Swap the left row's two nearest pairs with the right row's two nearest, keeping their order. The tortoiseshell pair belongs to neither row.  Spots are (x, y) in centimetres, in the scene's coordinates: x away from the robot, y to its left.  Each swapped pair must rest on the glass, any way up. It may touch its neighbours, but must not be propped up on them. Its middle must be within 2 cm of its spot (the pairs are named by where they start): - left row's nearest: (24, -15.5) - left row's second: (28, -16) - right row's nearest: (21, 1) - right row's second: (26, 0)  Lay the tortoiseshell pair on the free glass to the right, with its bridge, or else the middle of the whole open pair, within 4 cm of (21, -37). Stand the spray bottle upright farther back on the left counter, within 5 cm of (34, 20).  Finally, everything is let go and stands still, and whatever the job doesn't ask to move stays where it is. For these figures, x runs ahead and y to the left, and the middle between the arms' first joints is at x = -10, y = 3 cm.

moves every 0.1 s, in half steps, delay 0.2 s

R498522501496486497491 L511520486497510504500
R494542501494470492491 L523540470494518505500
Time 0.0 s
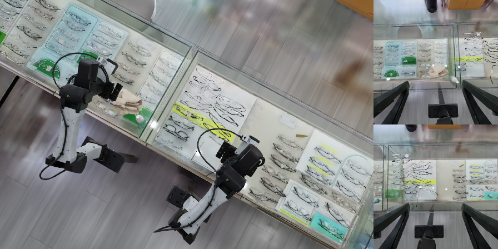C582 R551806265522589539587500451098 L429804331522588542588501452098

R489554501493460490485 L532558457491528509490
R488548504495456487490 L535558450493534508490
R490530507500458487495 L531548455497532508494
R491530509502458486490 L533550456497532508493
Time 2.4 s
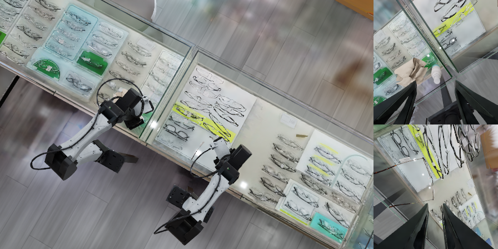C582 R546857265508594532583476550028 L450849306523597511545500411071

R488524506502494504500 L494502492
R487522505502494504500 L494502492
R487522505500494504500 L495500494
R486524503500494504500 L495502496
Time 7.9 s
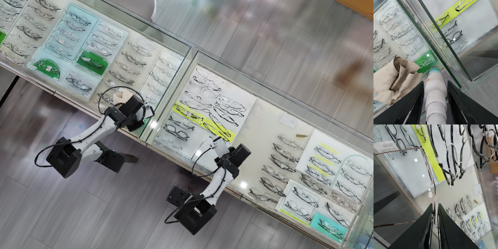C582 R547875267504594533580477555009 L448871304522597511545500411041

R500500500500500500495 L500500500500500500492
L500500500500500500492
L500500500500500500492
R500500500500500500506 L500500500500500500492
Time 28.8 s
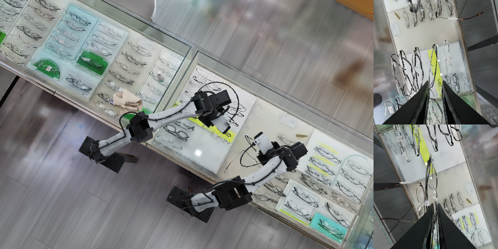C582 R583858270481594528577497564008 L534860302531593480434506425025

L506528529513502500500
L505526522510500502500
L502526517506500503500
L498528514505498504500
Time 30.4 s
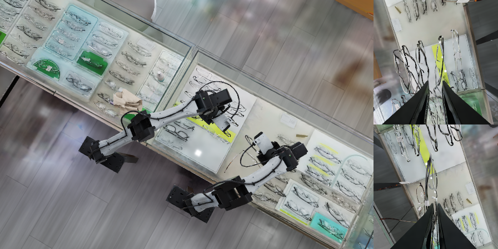C582 R583858270481594528577497564008 L535865306530594486432511427026

L501496497
L501496497
L501496497
L503512501
L504524503
L504528503
L506526503
L510520506
L510518506
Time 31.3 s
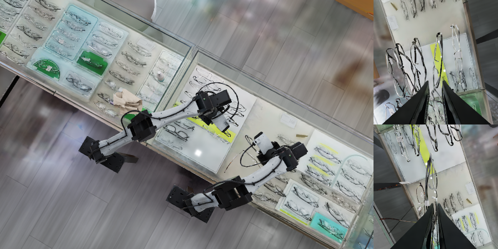C582 R583858270481594528577497564008 L535869306528595486432509427025

L508518507
L505520506
L505522504
L505526504
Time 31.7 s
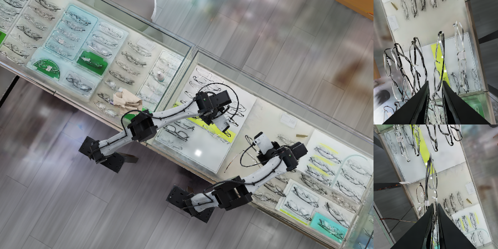C582 R583858270481594528577497564008 L536871306530594486432511427026

L502524504
L502518504
L501516502
L501514502
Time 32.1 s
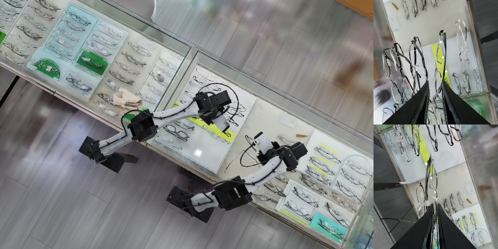C582 R583858270481594528577497564008 L536873307531594487432512427026

L499516503
L498516501
L498514501
L497512499
L499508498
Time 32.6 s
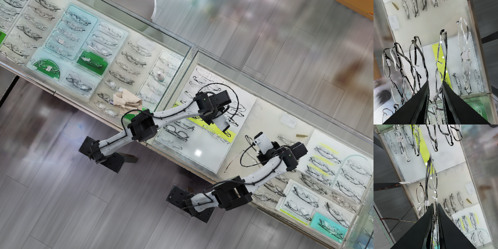C582 R583858270481594528577497564008 L536874307531594487432512427026

hold
hold
hold
L501498497498498501495
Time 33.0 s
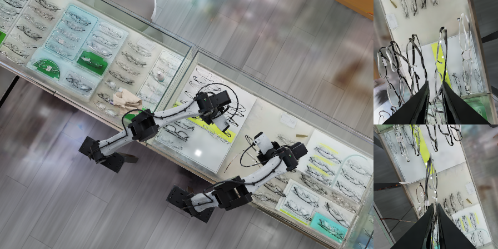C582 R583858270481594528577497564008 L536875307530594486432511427026

L501498497498498501495
L502498499498498501492
L502496499500500500492
L502494499499500498492
L503490501499500498493
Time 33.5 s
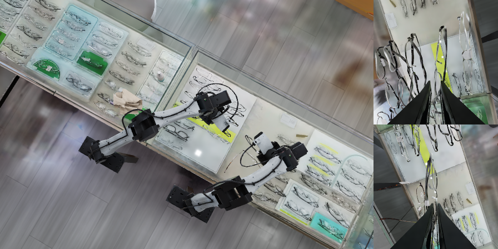C582 R583858270481594528577497564008 L536876307529595486432510427015

L503490501499500498494
L503490501501498497495
L501496502502498499495
L500498500500498500495
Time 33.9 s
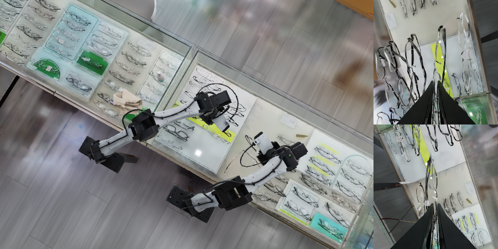C582 R583858270481594528577497564008 L536875307530594486432510427008

L500498500500500500495
L500470500500500500506
L500442500
R481500507500496500500 L488420506502498499500
R463500515500494500500 L469418509500494500500
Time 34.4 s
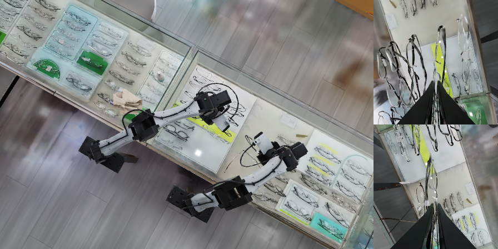C582 R583858270481594528577497564008 L536871307530594486432511427008

R453500518500492500500 L450432508498494505500
R435494527502490499500 L432436517499490503500
R430488534503490496500 L423442524502488499500
R422488536504490495500 L414456529503486496500
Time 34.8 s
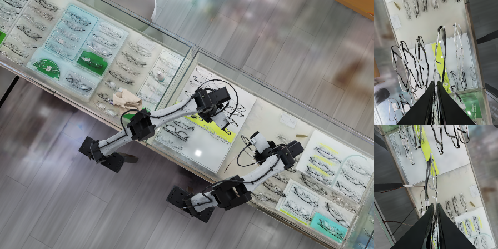C582 R577860272477594525574500567008 L532864309529595486434509425008

R443488529504492495500 L447462528504490491500
R444492531504494495500 L453468531505490488500
R441494533504494495500 L450472530507490487500
R422496536504492495500 L432472529506488490500
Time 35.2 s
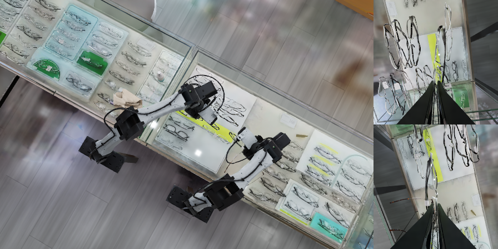C582 R566859276476594524570500572008 L518862313528595487440507421008

R438492532504492495500 L451466528506492490500
R442490532506494495500 L457462529507492487500
R441492533506494495500 L449470528508492489500
R425496534504492495500 L428478526505492493500
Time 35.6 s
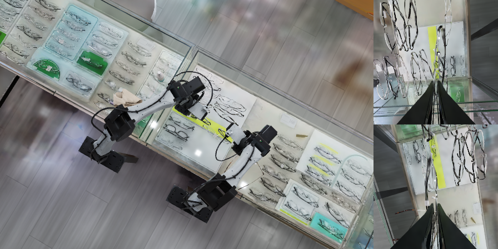C582 R554859281475594522565500576008 L508861317529595489446507416008

R439494529503494496500 L445474524507494492500
R441494530504496495500 L448472527509496491500
R441496530505496497500 L445474524507496492500
R429498532505494497500 L428478526505494493500
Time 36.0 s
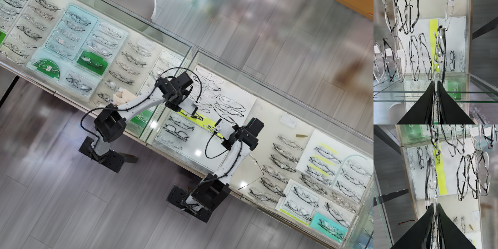C582 R544859285474594521560500580008 L497861320529595491452507413008

R440496529504494495500 L444478522505496493500
R440496529504494495500 L444478522507496492500
R440494531504496495500 L443478520507496492500
R428496535504494495500 L428482522506494495500
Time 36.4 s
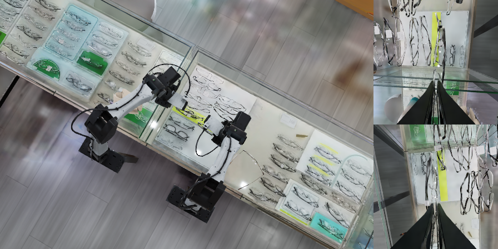C582 R532860290472594519556500583008 L486860325531595494458508410008

R442496528504496495500 L444480522506496495500
R446496526504496495500 L448480520506498495500
R443498529504496495500 L446484517506498495500
R431498536504494495500 L434486516504496495500
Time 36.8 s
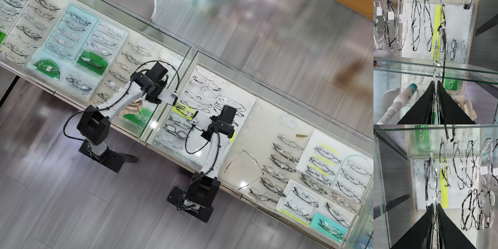C582 R521860294471594517551500586008 L475860329532595496464508407008

R443498529504494495500 L447484516504498495500
R448506534504496495500 L455482514504500495500
R449516540506496495500 L457484509504500495500
R442522546506494495500 L452486507503500496500
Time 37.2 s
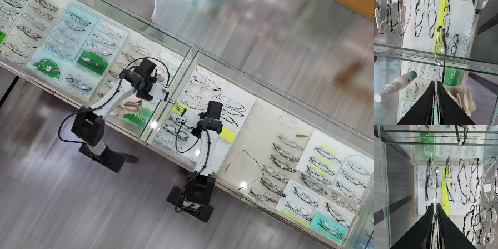C582 R510860297469594515546500589008 L466859333533595498469509405008

R453518540504494495500 L463486506
R478530532506500495500 L473486500504502498500
R500536527507504496500 L479488495
R506546520506504495500 L477488494504502498500
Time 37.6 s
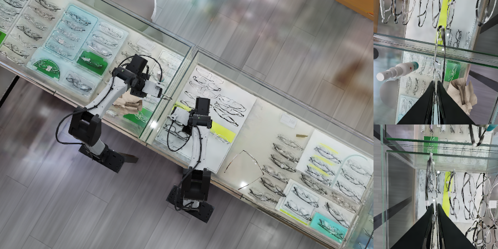C582 R501863300469594513541501591008 L460859336533594500472510405008

R505552513504504495500 L476486497
R503548510503504496500 L479488495
R506534511504504495500 L488486495
R506526512504502495500 L492488493
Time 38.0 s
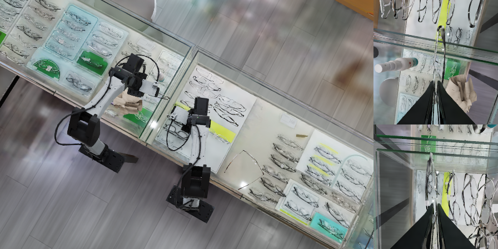C582 R501868301469594515542500591008 L457859337533594501473510404008

R506526511 L493488490
R505530506 L491488491501502497500
R504536503 L489488492
R505536502 L489488492
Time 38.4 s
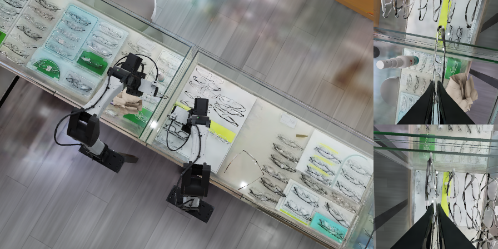C582 R501871302469594516543499590008 L456859337533594501473511404008

R505530504 L492488488
R505522504 L494488488
R505516504 L495488487
R505514504 L496488488
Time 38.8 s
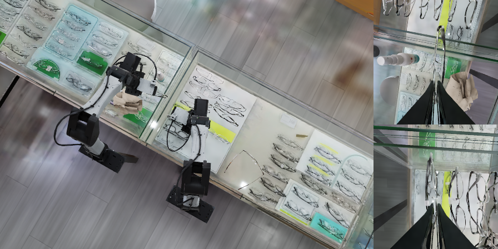C582 R501873302469594516543499590008 L455859338534594502474511404008

R504514503 L496490488
R505514502 L497490490
R503514501 L499494494
R503510501
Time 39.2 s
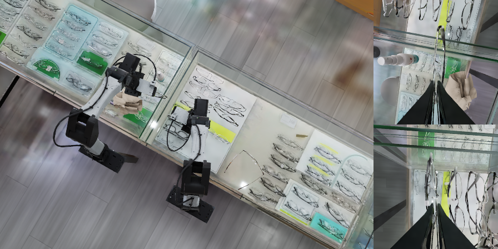C582 R501874302470594516543498590008 L455858337534594502473512405008

R501504502
hold
hold
hold
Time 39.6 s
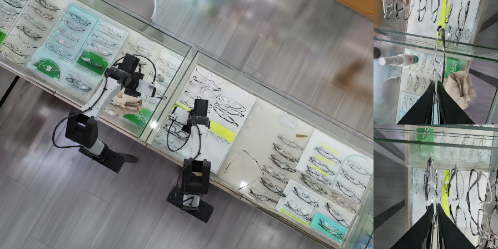C582 R502875302471594517543497590008 L455857336534594501472512405008

hold
R497500499500500500514
R497500499500500500506
hold
hold
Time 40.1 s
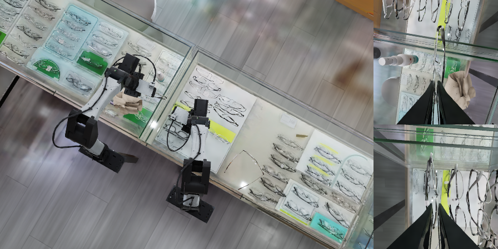C582 R501875302471594517543497590018 L455857336534594501472512405008

hold
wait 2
R502474499500500500506
R501448497500500500506
R504422503
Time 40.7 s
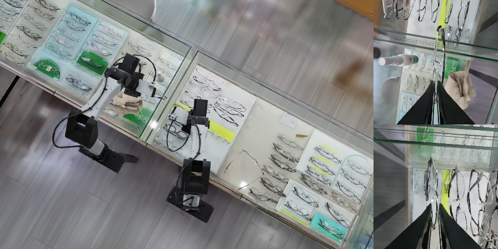C582 R501875302471594516543498590017 L455857336534594501472512405008

R507396510
R527414522501502497500
R541446524494504497500
R548478518487504496500
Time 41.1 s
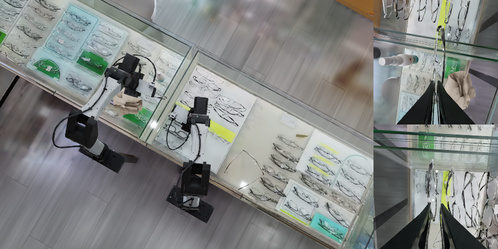C582 R502866304471594516543498590020 L455857336534594501472512405008

R539502505485502497500
R533510499485500497507
R528502501489498497507
R531496511494498497500
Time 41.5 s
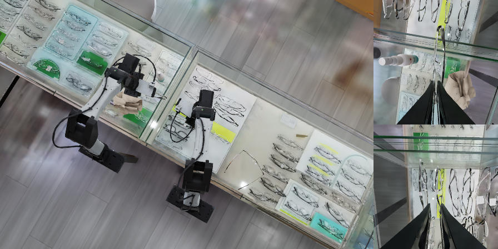C582 R507864307473595513546501589021 L455857336534594501472512405008

R531496513
R527498509495500498500
R524498508495498498500
R524498508495498498500
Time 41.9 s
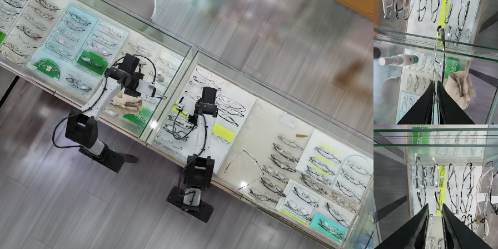C582 R510865309474596510546503589026 L455857336534594501472512405008

R524496508495498498500
R521496505
R515496503
R511496499
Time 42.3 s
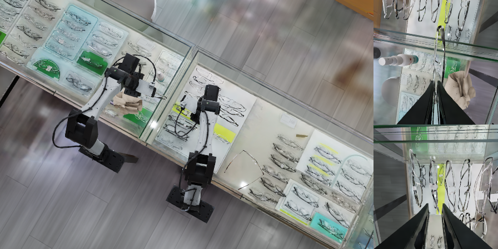C582 R513865310475597508547505588026 L455857336534594501472512405008

R509494500
R510494502
R510494502
R510496502
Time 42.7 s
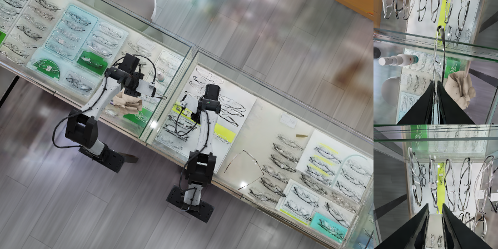C582 R513865310475597507546506588026 L455857336534594501472512405008

R506498499
hold
hold
hold
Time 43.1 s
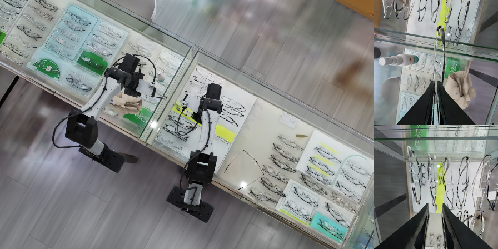C582 R514865310475597507546506589026 L455857336534594501472512405008

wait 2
R499516498
R500530496
R499536494
R498542492
R500536496
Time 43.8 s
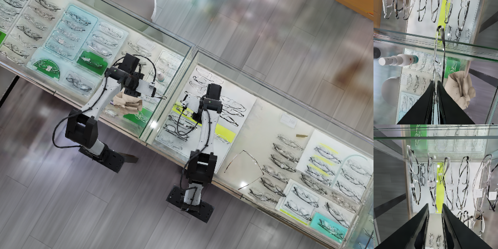C582 R514867310475597506546506589026 L455857336534594501472512405008

R499534498
R499530498
R499530498
R498530496
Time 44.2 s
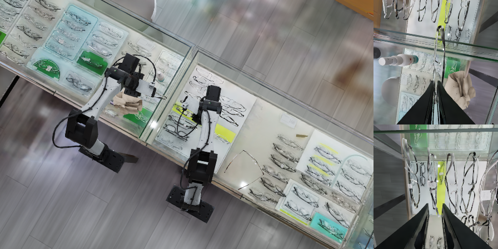C582 R514871310475597507546506589026 L455857336534594501472512405008

R499530494
R499526494
R499520494
R500514496
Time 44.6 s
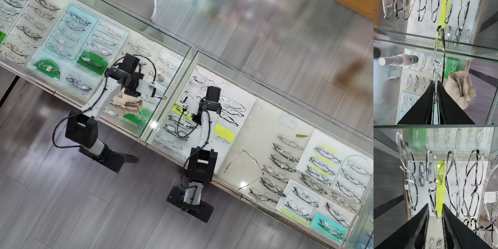C582 R514873310475597507546505589026 L455857336534594501472512405008

R499512494
R499512494
R499512494
R499510494
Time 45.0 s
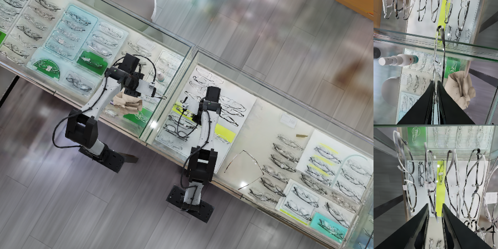C582 R514874310475597507546505589026 L455857336534594501472512405008

R498506496
hold
hold
hold
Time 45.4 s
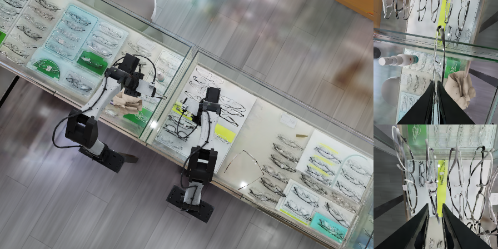C582 R514875309475597507546506589026 L455857336534594501472512405008

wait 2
R499500498500502500495
R499500498500502500495
R500500500500502500492
R499496503500500500492
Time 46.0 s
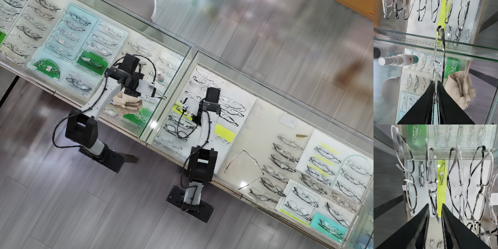C582 R514876309475597506546506589022 L455857336534594501472512405008

R499496503500500500492
R499496503500502500493
R501496502500502500494
R502496504500500500495
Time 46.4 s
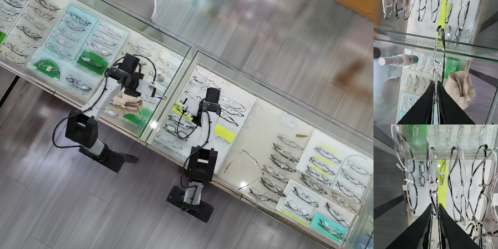C582 R514876309475597506546506589011 L455857336534594501472512405008

R501496502500500500495
R499496503500500500495
R499496503500500500495
R501470502500500500506
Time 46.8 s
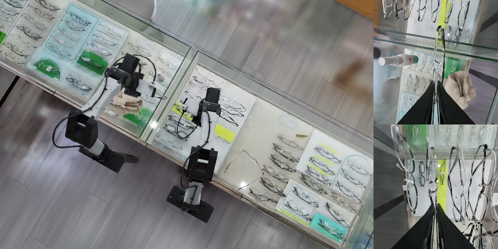C582 R514876309475597506546506589008 L455857336534594501472512405008

R501444502
R515424494500502500500 L516502492
R528414484500506500500 L533502485
R535416475500508500500 L540502482
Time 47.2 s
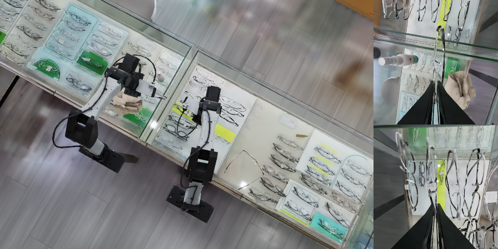C582 R514871310475597506546506588008 L455857336534594501472512405008

R554432465502510499500 L554502474
R568450462504512500500 L562502472
R579468457504512498500 L569504469
R557478466504508498500 L549504481501494502500
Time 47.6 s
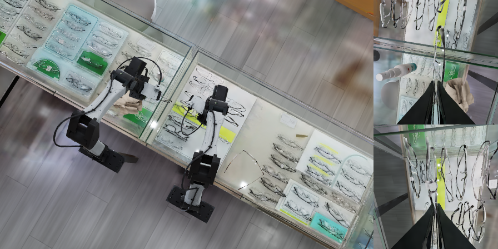C582 R522862307476597507553507585008 L463858331535594500469511405008

R551486464502506499500 L551502485501492502500
R555486463503506501500 L557500484503492501500
R567486459503510501500 L570498479503492501500
R554484465504508500500 L561490487506494499500
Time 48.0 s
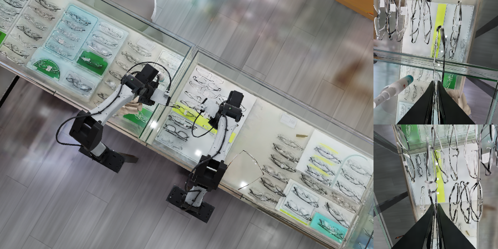C582 R534862303477597509559507580008 L471860326533594498469509405008

R552494466504506500500 L564486494507492496500
R550502465504506500500 L570486491507492496500
R558508463504508500500 L583488486507492496500
R547528473504506500500 L588502479505494497500
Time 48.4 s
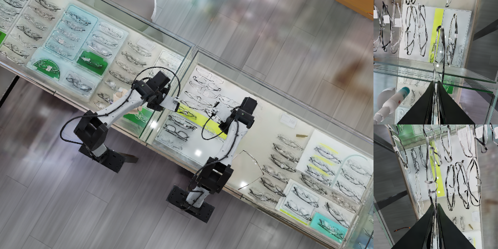C582 R544862298477597510565507575008 L481860321532595498469508405008

R527544486 L581514483505492497500
R503556496504496500500 L570520491505490497500
R492552502503492501500 L549526504507490496500
R494542505504494500500 L534526514508492494500
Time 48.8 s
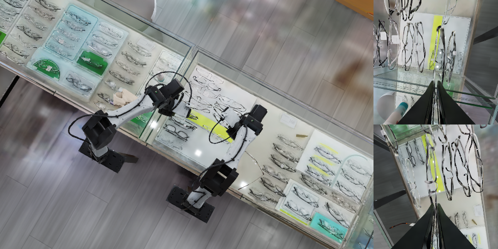C582 R552867294478597512570507572008 L492865314531595496468507406008

R497532506504494498500 L523522518508494494500
R495526503504494500500 L513526516506494495500
R493522504 L508526512505496497500
R491522500 L507522510505496497500
